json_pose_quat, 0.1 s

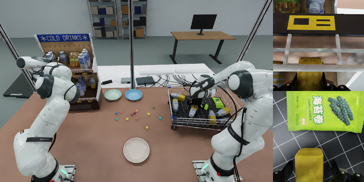R 464 -543 126, -1 -2 -100, -57 -82 2, 80. L 770 733 455, 88 1 -48, -1 100 0, 46. Camera -361 8 996, 79 -3 -61, -4 -100 0
{"right": {"position": [0.464, -0.543, 0.126], "rotation": [0.009, 0.955, -0.297, -0.001], "gripper": 0.080}, "left": {"position": [0.770, 0.733, 0.455], "rotation": [0.510, -0.004, 0.860, 0.004], "gripper": 0.046}}

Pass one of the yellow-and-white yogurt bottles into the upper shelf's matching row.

{"right": {"position": [0.465, -0.541, 0.128], "rotation": [-0.001, 0.954, -0.301, 0.001], "gripper": 0.038}, "left": {"position": [0.768, 0.733, 0.445], "rotation": [0.502, -0.008, 0.865, 0.005], "gripper": 0.073}}
